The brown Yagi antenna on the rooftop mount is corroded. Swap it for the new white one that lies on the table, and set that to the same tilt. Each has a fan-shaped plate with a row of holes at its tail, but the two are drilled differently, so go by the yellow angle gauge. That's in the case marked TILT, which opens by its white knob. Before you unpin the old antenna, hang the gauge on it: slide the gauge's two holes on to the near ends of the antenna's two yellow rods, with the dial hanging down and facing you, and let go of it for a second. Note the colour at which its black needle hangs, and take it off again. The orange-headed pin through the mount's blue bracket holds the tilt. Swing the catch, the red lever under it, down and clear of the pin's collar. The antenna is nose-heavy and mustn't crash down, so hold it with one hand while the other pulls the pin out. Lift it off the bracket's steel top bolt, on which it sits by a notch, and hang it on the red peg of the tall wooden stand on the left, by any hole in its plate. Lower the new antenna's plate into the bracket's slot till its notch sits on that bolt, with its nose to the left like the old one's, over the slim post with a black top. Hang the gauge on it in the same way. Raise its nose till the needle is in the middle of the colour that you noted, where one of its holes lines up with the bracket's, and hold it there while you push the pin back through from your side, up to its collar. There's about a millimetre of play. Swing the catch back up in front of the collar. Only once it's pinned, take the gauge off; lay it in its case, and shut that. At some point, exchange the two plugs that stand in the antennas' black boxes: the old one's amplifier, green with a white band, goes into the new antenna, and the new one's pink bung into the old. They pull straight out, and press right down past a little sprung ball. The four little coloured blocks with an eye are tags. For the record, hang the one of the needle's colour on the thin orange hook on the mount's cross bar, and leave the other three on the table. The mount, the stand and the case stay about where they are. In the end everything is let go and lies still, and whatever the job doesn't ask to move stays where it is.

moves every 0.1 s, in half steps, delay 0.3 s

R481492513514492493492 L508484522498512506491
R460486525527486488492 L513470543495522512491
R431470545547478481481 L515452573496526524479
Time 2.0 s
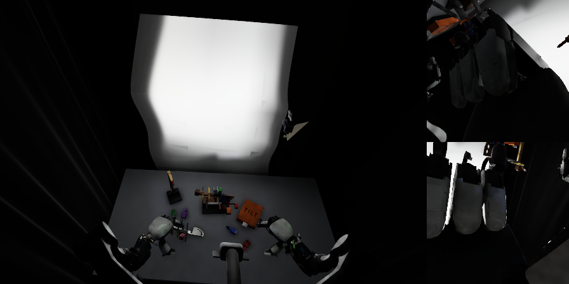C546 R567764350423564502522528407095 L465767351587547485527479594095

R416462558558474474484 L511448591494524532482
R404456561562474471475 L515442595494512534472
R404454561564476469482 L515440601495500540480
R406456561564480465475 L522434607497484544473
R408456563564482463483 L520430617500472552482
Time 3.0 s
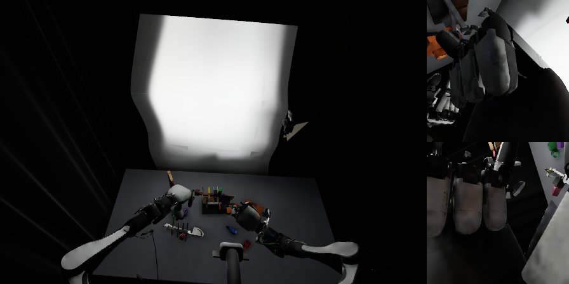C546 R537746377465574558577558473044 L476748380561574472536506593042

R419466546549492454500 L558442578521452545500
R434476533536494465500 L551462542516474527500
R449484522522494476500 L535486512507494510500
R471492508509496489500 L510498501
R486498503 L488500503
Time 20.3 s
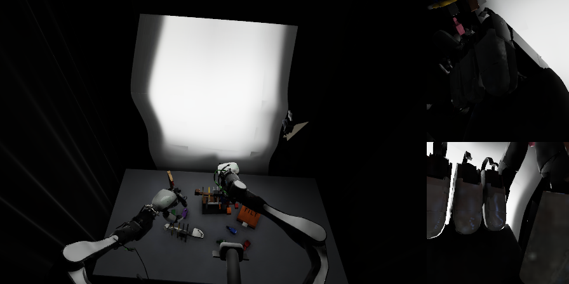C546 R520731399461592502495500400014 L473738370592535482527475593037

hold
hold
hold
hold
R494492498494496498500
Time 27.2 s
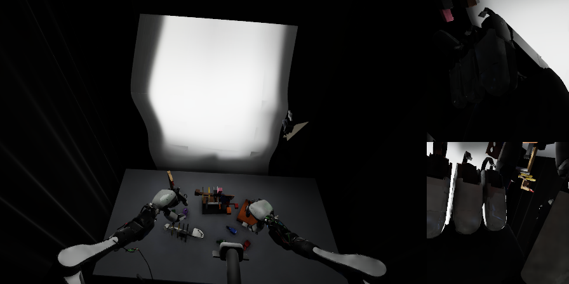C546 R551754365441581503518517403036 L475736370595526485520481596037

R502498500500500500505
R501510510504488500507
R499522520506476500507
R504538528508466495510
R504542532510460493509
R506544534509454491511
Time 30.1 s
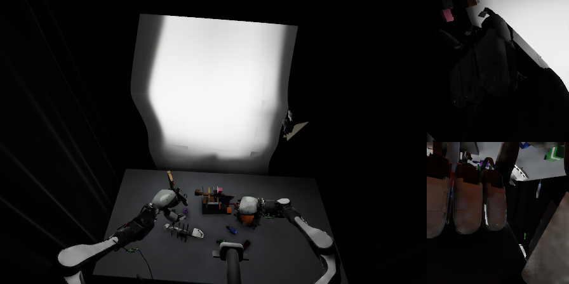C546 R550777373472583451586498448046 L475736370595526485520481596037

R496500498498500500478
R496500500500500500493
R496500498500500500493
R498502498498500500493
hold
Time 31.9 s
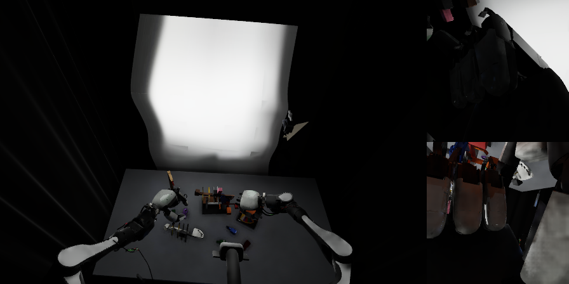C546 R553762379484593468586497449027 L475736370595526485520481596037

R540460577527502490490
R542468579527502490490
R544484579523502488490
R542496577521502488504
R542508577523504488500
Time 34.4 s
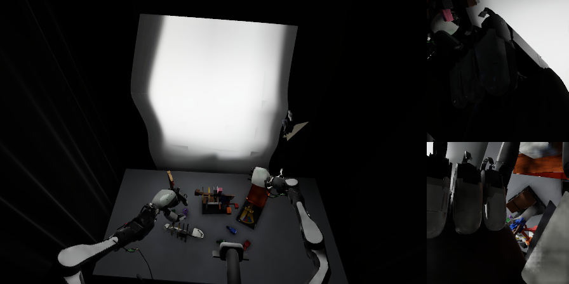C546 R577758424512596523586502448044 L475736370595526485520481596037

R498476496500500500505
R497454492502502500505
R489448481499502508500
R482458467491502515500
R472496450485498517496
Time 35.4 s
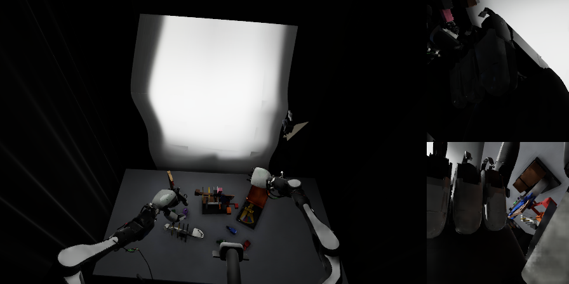C546 R571753414501599514585507447045 L475736370595526485520481596037

R461566453486506503500
R473546466490504503500
R485524481494502500500
R493510492
hold
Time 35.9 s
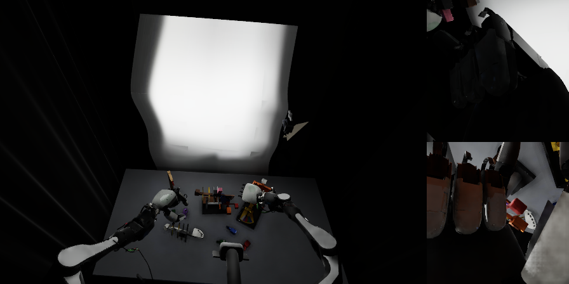C546 R561773401500600502585502448041 L475736370595526485520481596037

hold
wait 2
R506512502
R510524503500502500500
R510534503
R504540500
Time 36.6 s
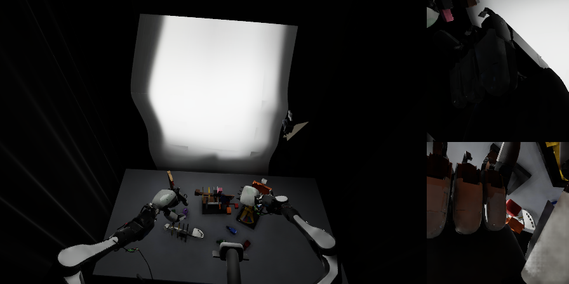C546 R560775400500600501585501447041 L475736370595526485520481596037

R496536498
R494532496
R494518496498500500469
R496508498498500500469
R498502500500500500479
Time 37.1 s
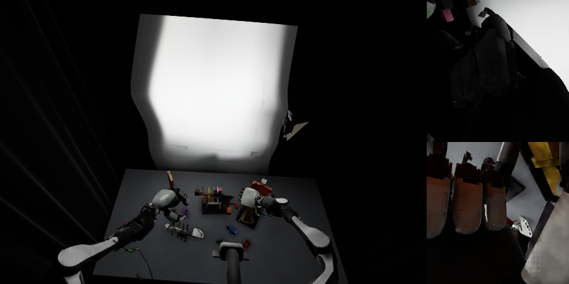C546 R562781400500600501584501446041 L475736370595526485520481596037

R500502500500500500493
R498500500500500500493
R498500500500500500493
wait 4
R500478502
R500456502
R500440498500504506490
R506432496499510510490
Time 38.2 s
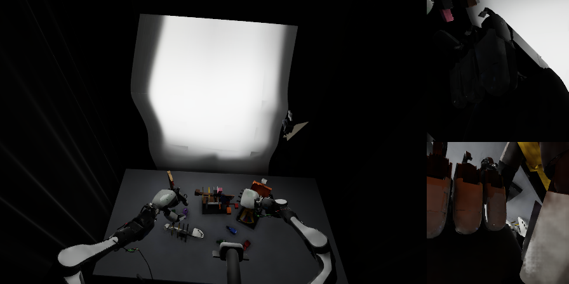C546 R562783400500600500584500446019 L475736370595526485520481596037

R508448469486530523490
R504462446475546538490
R499470434465556545490
R499472434461556543490
R490466449461556543490
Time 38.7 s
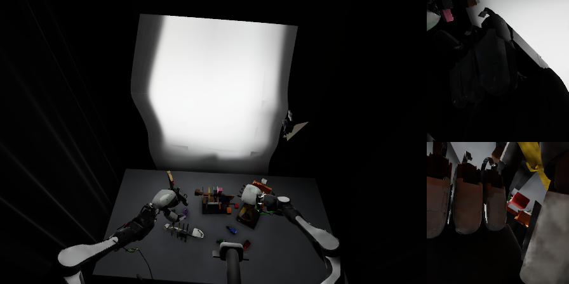C546 R559772397487599494576506435019 L475736370595526485520481596037

R481462459461556545490
R471466466459554547490
R466468470455550547490
R456474475451546546490
R450478478451544546490
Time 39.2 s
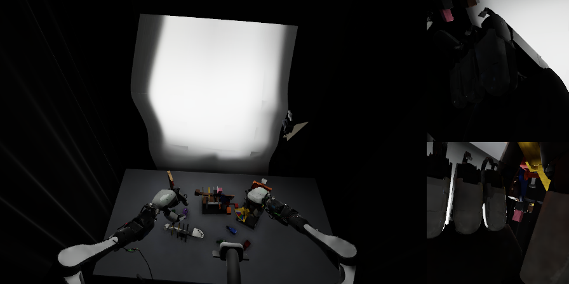C546 R554765383438576480528498404019 L475736370595526485520481596037

R446480478447540546490
R446482474445538546490
R454486471443536544490
R456488467441534544490
R460486467439530544490
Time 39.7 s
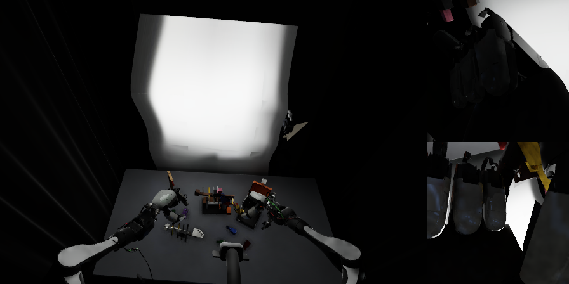C546 R544760378409540485500465407018 L475736370595526485520481596037

R460482467437528545490
R460472473435530549490
R464472475437528549490
R466474478439526546490
R467476480439524546490
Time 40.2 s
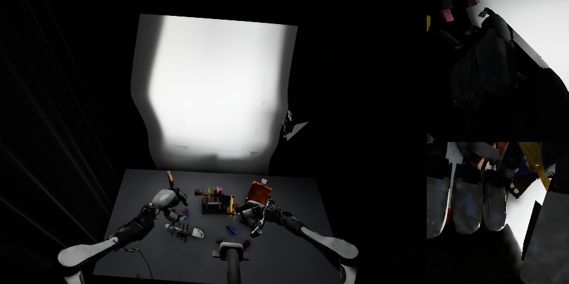C546 R533755371400496504500422438018 L475736370595526485520481596037

R463480485437522549490
R459484485437520551490
R453492483437516551490
R451498483437516551490
R449504486438516553490
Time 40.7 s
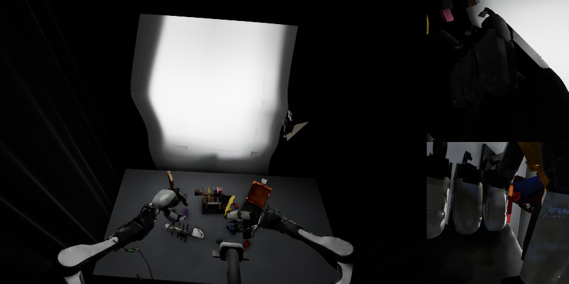C546 R524747367414465537530406482018 L475736370595526485520481596037

R447508486438516553490
R447512492438516555490
R448510496440518556490
R450506506444520558490
R451502512446520560490
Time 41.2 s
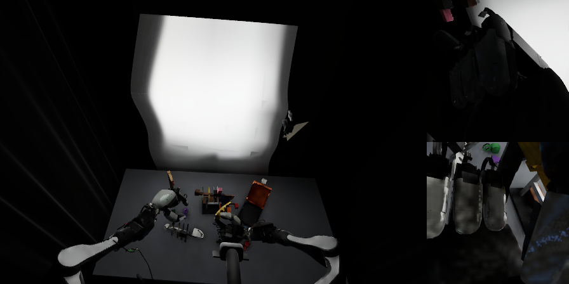C546 R513745365441460570569430519018 L475736370595526485520481596037

R456494525448524562490
R458484535452526564490
R463480539456526563490
R467478540460526561490
R474486528471520546490
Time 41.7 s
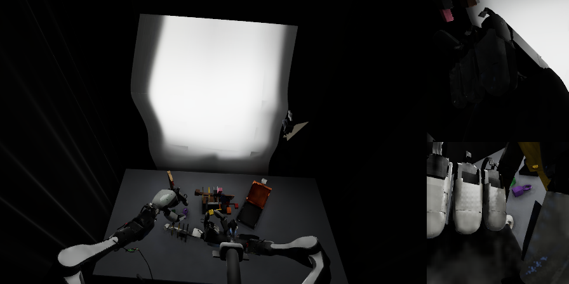C546 R505745371476478594596484521018 L475736370595526485520481596037

R479490518482514531490
R488496507491506515490
R494498502
hold
hold
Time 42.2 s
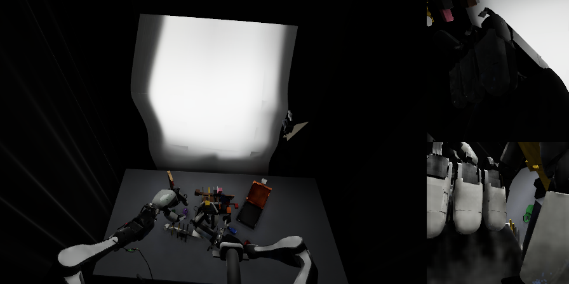C546 R500742379499499600597526502018 L475736370595526485520481596038

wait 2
R508500499506502494490
R512500497509506487490
R510502497505504490490
R506504498
R502504498
hold
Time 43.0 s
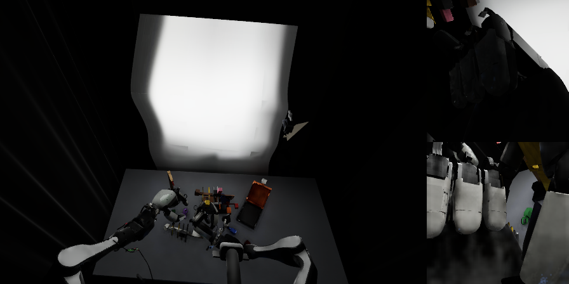C546 R500741379501495600597523500018 L475736370595526485520481596038

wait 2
R498500504
R497498510
R495498514500498502490
R495498514
R497496516
R497496514
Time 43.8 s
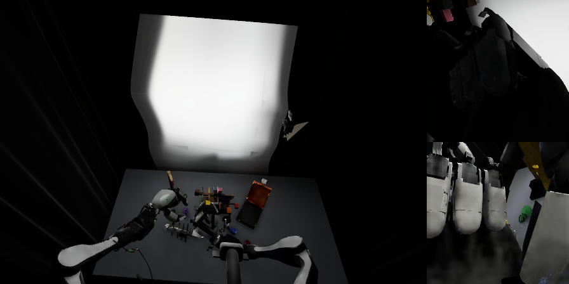C546 R501742379501496600598522500018 L475736370595526485520481596038

R497498516
R497498510
R499498512
R499498514
R499496518
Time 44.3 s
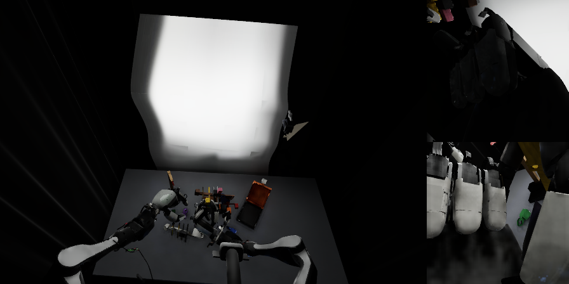C546 R500742383500496600597522501018 L475736370595526485520481596038

R499498512
R499498512
R501498514
R501498516
R501498512
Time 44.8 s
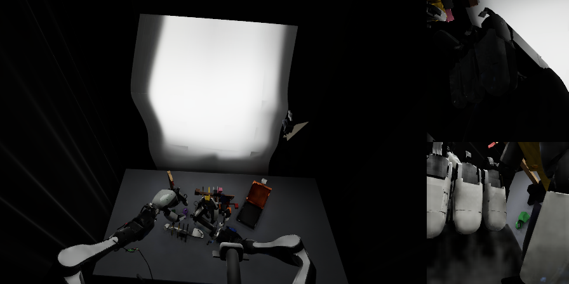C546 R500742385500496600597522501018 L475736370595526485520481596038

R500498506
hold
hold
hold
hold
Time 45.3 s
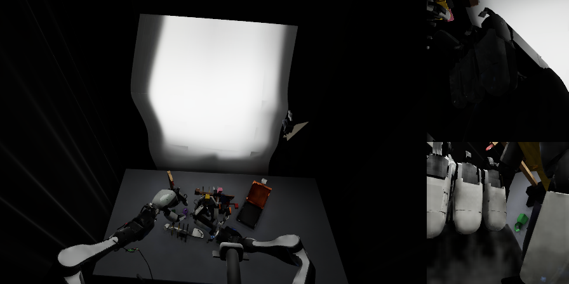C546 R500742387500496600597522501018 L475736370595526485520481596038

R498498502502500500523
R498498502502500500523
R500498502500500500517
R500500500500500500511
R500502498500500500508
R500502498500500500506
R500502498500500500505
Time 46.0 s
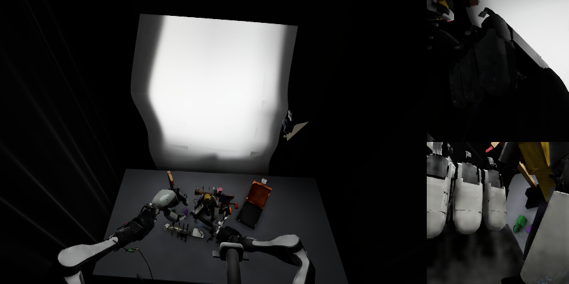C546 R500741388500495600597522501029 L475736370595526485520481596038

R500502500500500500505
R500500500500500500505
R502502476498500500505
R507506453498500500505
R520510446498498500505
R535512453498498500505
R560510476
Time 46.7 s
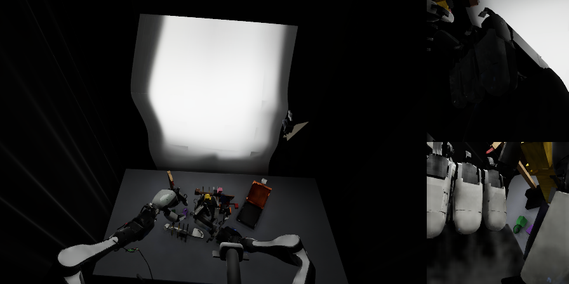C546 R500741386501494600597522500031 L475736370595526485520481596038

R576510491
R584512498
R586512500
R572508501
R560506502
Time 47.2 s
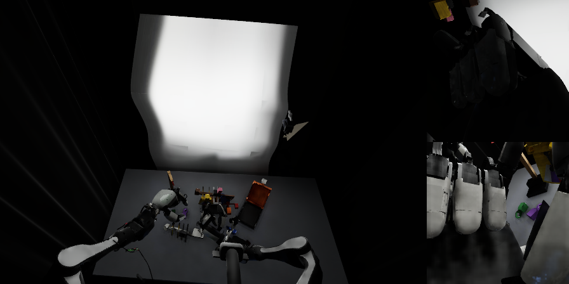C546 R510743377499496600597523502032 L475736370595526485520481596038

R534502504
R516500503
R504500502
hold
hold
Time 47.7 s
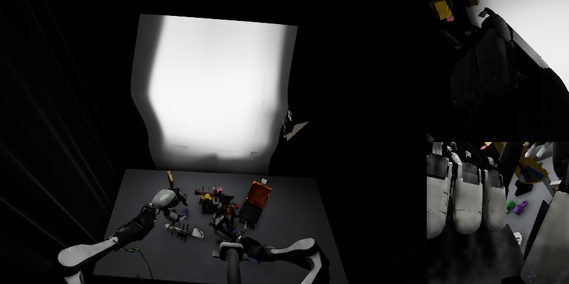C546 R523745377500495600597523501032 L475736370595526485520481596038

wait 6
R486498497495486490500
R470496494489474481500
R471500492483466461500
R475500490480460447500
R475504494483470435500
R474500502493482432500
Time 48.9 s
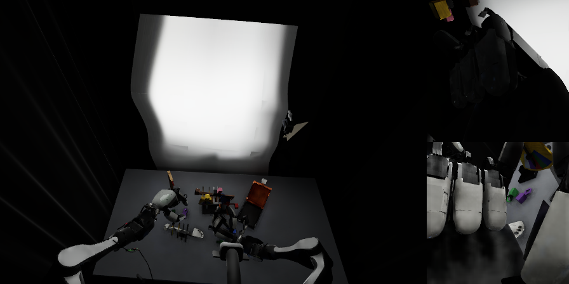C546 R518747376486503599598514513032 L475736370595526485520481596038

R455498511502498440500
R433498515512508449500
R439492514518520467500
R448484508527526482500
R478500496517528491500
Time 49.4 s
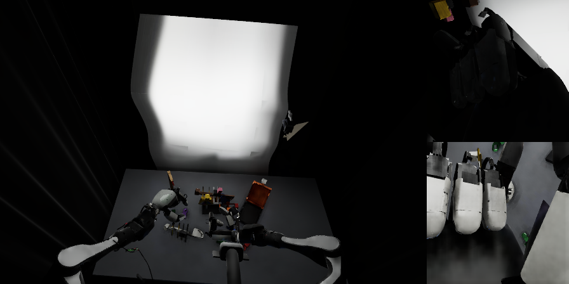C546 R510752375478529593590468531032 L475736370595526485520481596038

R483486487517520513500
R484472479524522526500
R479466487530526550500
R467476490533522564500
R464492499531506568500
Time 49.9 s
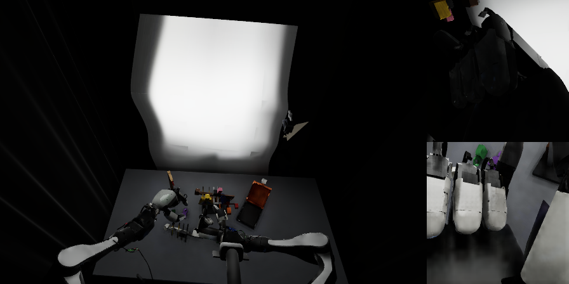C546 R504750378501517598590457507032 L475736370595526485520481596038

R477500510531500570500
R489494519530492556500
R498494522527486544500
R500492532518490523500
R501490542509500507500
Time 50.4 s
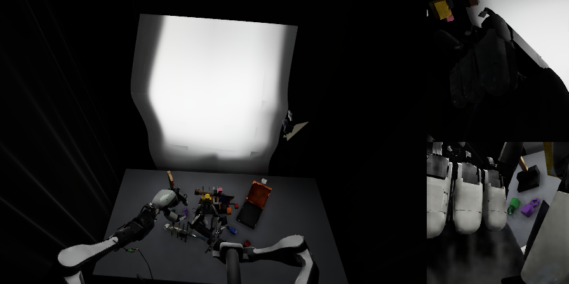C546 R499744378506496600599511494032 L475736370595526485520481596038

R499492542
R499488536
R497494518502500500475
R498498506502500500475
R500502504500500500482
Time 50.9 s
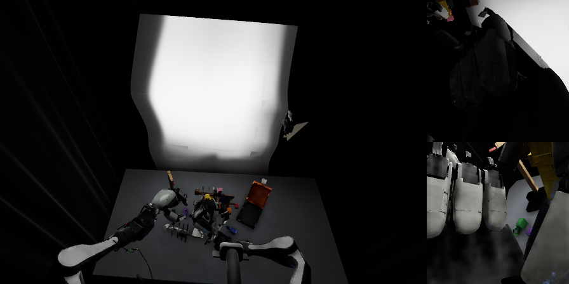C546 R500743386503488599597526500032 L475736370595526485520481596038

R498502500500500500493
R498502500500500500493
R498500500500500500493
hold
hold
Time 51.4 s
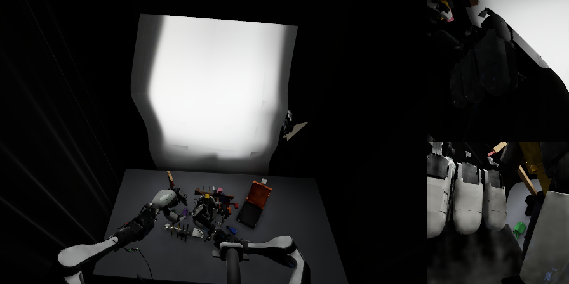C546 R500742388503486599597526500019 L475736370595526485520481596038

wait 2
R503502484
R506504470
R505502460
R503500456
R503500454496498500490
R507500459494500500490
R534498477475504492490
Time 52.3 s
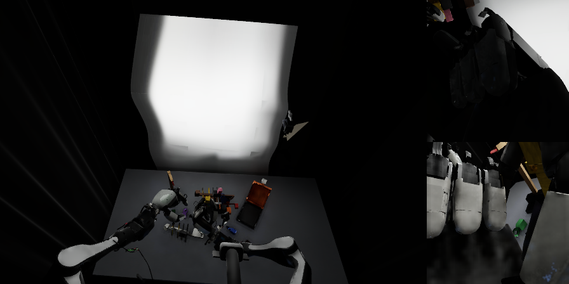C546 R500742383504486599597525500019 L475736370595526485520481596038

R558496492457508483490
R588496500440512476490
R609494504432514473490
R631490509430516475490
R647484511430520479490
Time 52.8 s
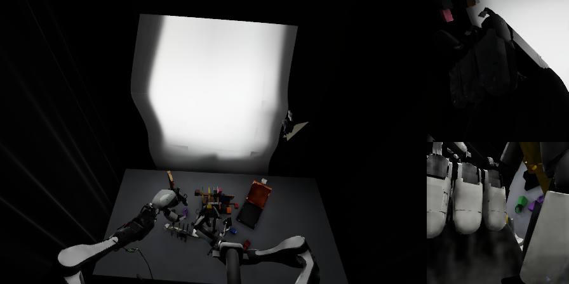C546 R504746376506510599598517492019 L475736370595526485520481596038

R650494523437524490490
R645506532442526500490
R630534551444528508490
R617554564445528514490
R606572579447528522490
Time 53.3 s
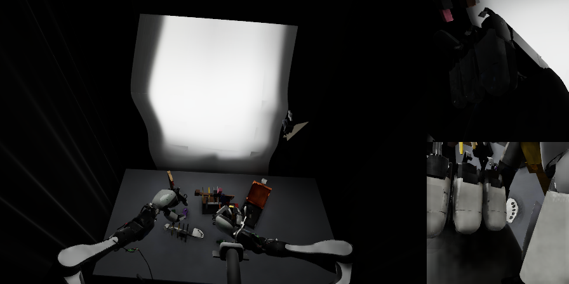C546 R532749378523564573597493476019 L475736370595526485520481596038

R596586581448530530490
R571592573452530536490
R559590570462526531490
R536568550475516522490
R516550533485510515490
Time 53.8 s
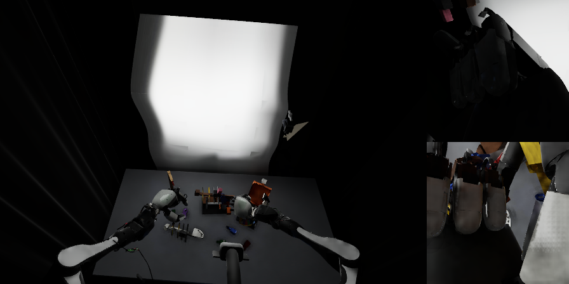C546 R555764391519593530591495458019 L475736370595526485520481596038

R505526516493504509490
R498512506
hold
hold
R506500502
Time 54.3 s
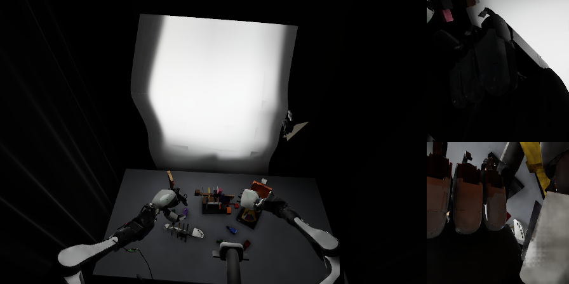C546 R562777399508599513586500449019 L475736370595526485520481596038

R506498502
R504498500
R502500500
hold
R504514500502502504490
R504526500503506508490
R506538498498504504490
R502540496
R496524498
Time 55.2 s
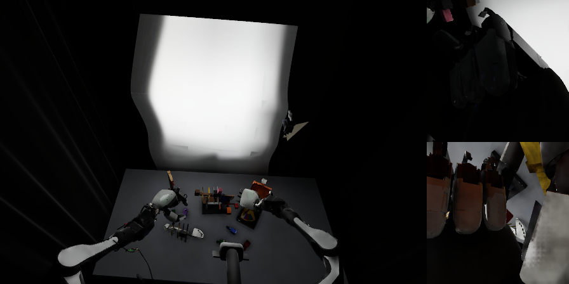C546 R561777400505599515585504448019 L475736370595526485520481596038

R496512498
R498504498
hold
hold
R500500500500500500522
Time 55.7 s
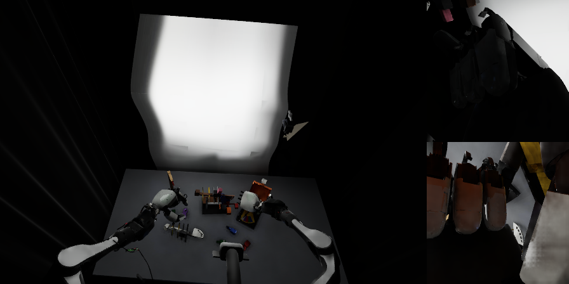C546 R562783400504599514585504447019 L475736370595526485520481596038

R500500500500500500522
R500500500500500500516
R500500500500500500511
R500500500500500500508
R500500500500500500507
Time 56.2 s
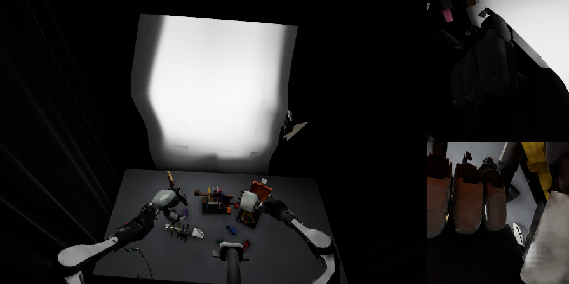C546 R562783400504599514585504447026 L475736370595526485520481596038

R500500500500500500506
R500500500500500500505
R500500500500500500505
R500476498500502500505
R500452496500502500505
R504436498511492491505
R512434499521486480505
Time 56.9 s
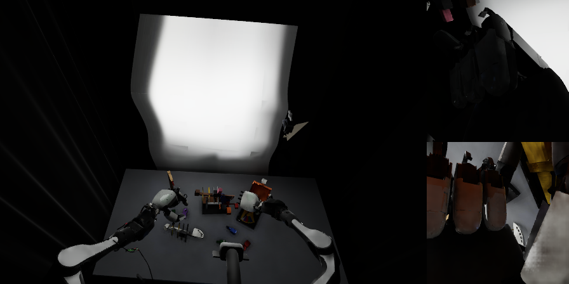C546 R562783399504599513585503447031 L475736370595526485520481596038

R520456495529474464505
R520472493539464451505
R511482491540458449505
R505484488540456449505
R499486488538456449505
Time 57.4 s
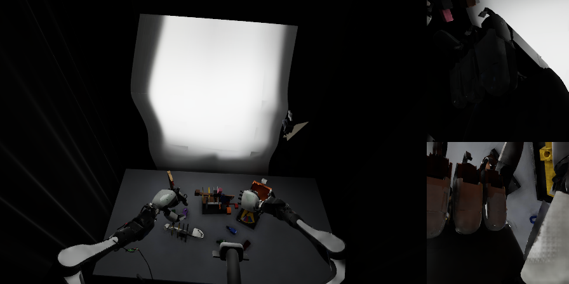C546 R563771400519593531591495459032 L475736370595526485520481596038

R497488488538456449505
R493490490538456449505
R493494490538456449505
R491494491538454449505
R493494490536456449505
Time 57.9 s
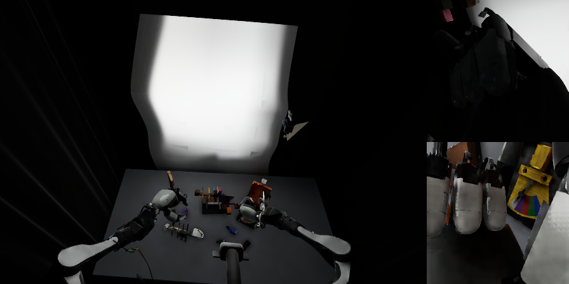C546 R563766398535560572591461489032 L475736370595526485520481596038

R497492492538456447505
R500488496540456447505
R500490496538458449505
R498490496538458449505
R494492494540456447505
